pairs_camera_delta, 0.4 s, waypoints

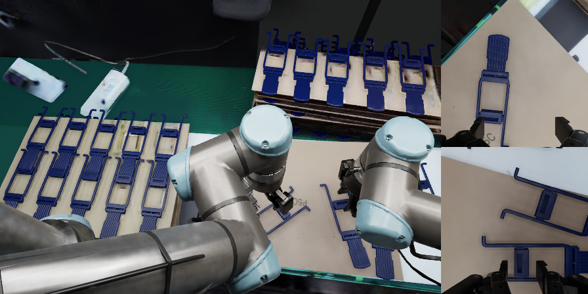R 305 128 739, 7 46 88, 14 87 -47, 40. L 101 106 715, 11 43 90, -63 -67 40, 88. Camera 779, -6 -47 -88

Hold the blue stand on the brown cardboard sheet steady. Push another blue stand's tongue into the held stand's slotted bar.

R: position x=+0 y=+0 z=+0 rotation rx=+0.0 ry=-0.1 rz=+0.0 grip=+1 | L: position x=+19 y=+63 z=+20 rotation rx=-1.6 ry=+0.3 rz=+6.7
